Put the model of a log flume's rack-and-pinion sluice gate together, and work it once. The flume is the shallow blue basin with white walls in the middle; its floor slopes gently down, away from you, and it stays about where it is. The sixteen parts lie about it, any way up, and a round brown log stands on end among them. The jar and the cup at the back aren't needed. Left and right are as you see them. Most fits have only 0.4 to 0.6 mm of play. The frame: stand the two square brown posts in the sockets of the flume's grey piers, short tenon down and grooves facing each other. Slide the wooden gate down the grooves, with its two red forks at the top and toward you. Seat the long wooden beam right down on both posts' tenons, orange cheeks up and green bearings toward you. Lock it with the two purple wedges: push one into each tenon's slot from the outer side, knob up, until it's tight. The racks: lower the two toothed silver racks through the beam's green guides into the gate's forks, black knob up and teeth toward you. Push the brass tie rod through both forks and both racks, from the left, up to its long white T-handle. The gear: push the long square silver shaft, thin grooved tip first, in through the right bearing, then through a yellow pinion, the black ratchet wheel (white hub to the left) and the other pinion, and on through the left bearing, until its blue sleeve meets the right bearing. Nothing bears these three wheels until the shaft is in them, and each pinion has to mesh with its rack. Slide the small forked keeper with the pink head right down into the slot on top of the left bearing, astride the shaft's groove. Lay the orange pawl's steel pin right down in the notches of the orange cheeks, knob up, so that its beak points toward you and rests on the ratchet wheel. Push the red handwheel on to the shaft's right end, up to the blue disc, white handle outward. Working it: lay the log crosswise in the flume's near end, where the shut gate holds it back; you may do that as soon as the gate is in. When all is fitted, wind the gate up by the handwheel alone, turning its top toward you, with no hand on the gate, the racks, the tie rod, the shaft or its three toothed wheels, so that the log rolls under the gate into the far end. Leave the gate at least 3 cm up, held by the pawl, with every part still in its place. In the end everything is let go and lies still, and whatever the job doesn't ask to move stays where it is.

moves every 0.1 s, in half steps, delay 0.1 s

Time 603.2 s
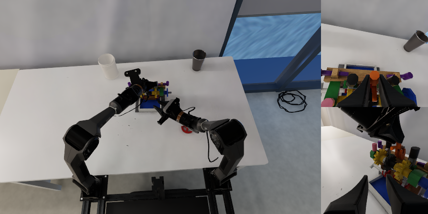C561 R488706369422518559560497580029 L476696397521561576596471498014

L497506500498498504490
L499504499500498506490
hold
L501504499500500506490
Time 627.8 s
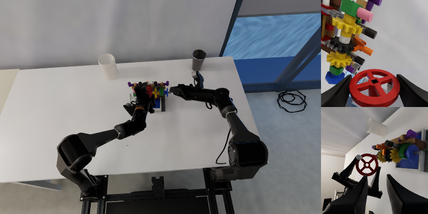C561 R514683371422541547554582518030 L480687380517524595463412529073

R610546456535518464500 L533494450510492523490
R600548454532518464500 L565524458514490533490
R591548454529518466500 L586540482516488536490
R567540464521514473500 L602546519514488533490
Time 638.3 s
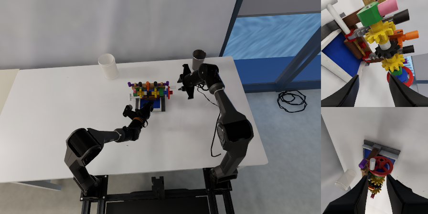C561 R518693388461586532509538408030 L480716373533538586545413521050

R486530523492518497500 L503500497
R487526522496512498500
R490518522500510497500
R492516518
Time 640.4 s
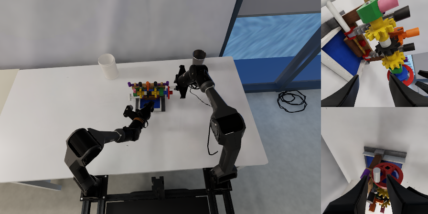C561 R514701392465588532500534406030 L481717373534539586545413521050

R489540515
R488536513
R491520508
R493506504
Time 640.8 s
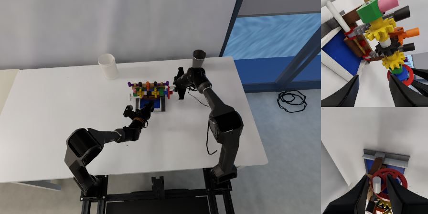C561 R513707394466588533499535406030 L481717373534539586545413521050

hold
hold
R497498500503498500481
R500500500503498500481
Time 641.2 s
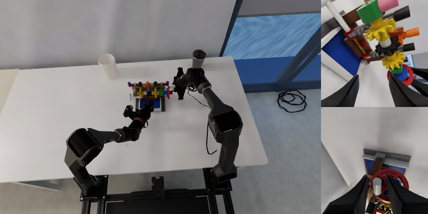C561 R513708395466588533500535406026 L481717373534539586545413521050

R500500500501498501490
hold
hold
R497498497
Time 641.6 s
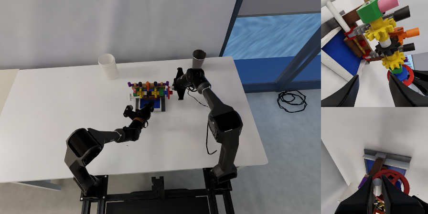C561 R512708395466588534501536407013 L481717373534539586545413521050

R499494496503500500500
R500492494506500500500
R500492494508500500500
R500492494511500501500
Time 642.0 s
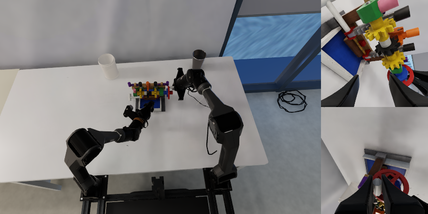C561 R513708394466587535501538407013 L481717373534539586545413521050

R500492494511500501500
R499492493511500501500
R499492493510500499500
R499492493510500499500
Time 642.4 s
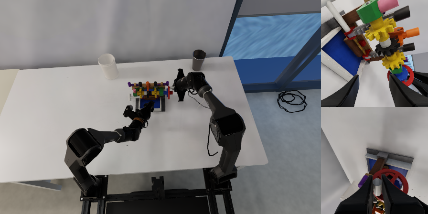C561 R513707394466585540500543410013 L481717373534539586545413521050

R498492491510500499500
R498492489510498499500
R498492489510498499500
R498492489510498499500
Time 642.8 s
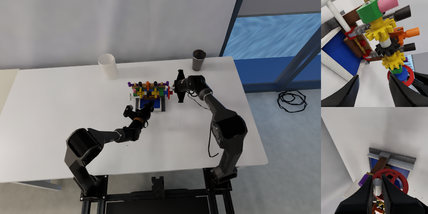C561 R513707393466582545499548412013 L481717373534539586545413521050

R497494487510498499500
R497494484509498498500
R497494484507498499500
R497494484507498499500
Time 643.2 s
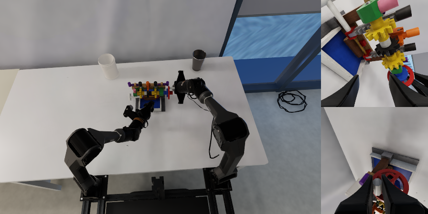C561 R513707393466579551499553415013 L481717373534538586545413521050

R497494481507498499500
R497496481507498499500
R495496483507498499500
R497496484507498499500
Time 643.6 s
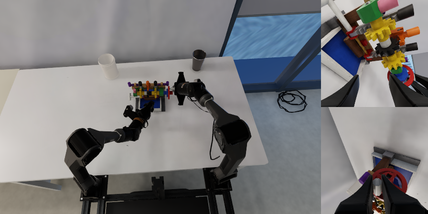C561 R513707392466576555498558419013 L481717373534538586545413521050

R495498483507498499500
R497498481509496498500
R495498483509496498500
R495500483509496498500
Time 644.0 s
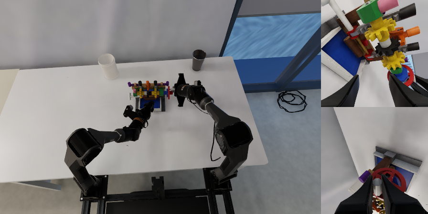C561 R513706391466573559498562422013 L481717373534538586545413521050

R497500484507498499500
R495500483507498499500
R495500483507498499500
R495502486507498499500
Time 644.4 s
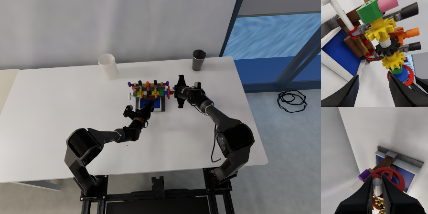C561 R513706390466570563498567425013 L481717373534538586545413521050

R495502486507498499500
R495502486507498499500
R495504486507496499500
R495504486509496498500
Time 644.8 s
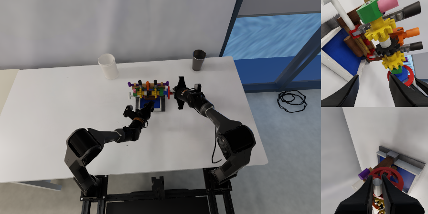C561 R513707389466567566498570429013 L481717373534538586545413521050

R495504486509496498500
R494506484507498499500
R495506483506498498500
R495506483506498498500
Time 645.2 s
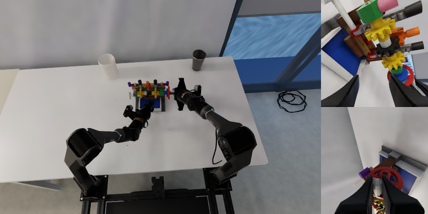C561 R513707389466562571499575434013 L481717373534538586545413521050

R495508486
R497506487
R495506488
R495506488
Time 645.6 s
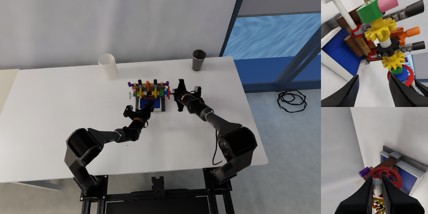C561 R513707388466560572498576435013 L481717373534538586545413521050

R495506488499498499500
R495506488
R495504491
R496502496
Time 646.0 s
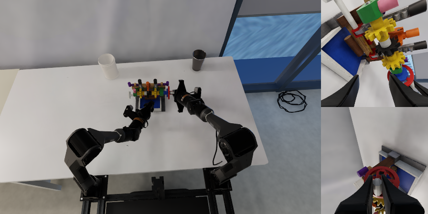C561 R513707387466561572499576435013 L481717373534538586545413521050

R497500497503498500500
hold
R499502499
hold
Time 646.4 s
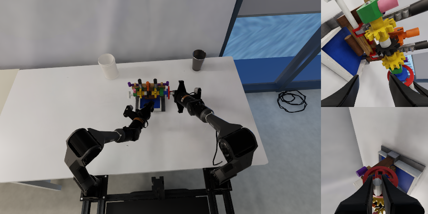C561 R513708387466561572499576435013 L481717373534538586545413521050

hold
hold
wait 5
R499500499503500500500
hold
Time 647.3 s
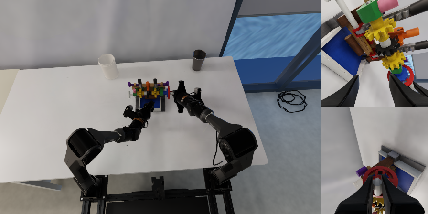C561 R513708387466560572499577436013 L481717373534538586545413521050

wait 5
R497500500
hold
R499500499503500500500
hold
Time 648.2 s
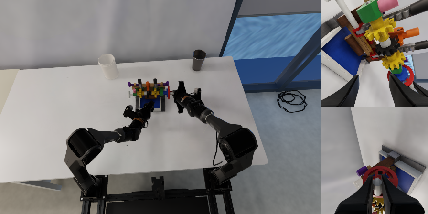C561 R513708387466559573500578437013 L481717373534538586545413521050

hold
R497500500
hold
R496500498
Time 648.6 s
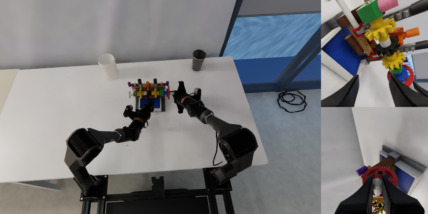C561 R513708387466559574500578438013 L481717373534538586545413521050

hold
R497500497
R497502497503498500500
R497502497506498500500
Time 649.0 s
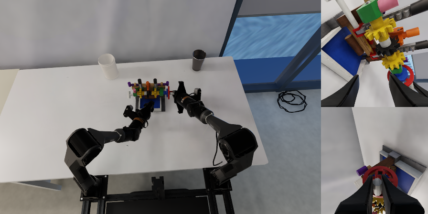C561 R513708386466558574499578438013 L481717373534538586545413521050

R497502497
R499504496506500500500
R499506496506500500500
R499508496507500499500
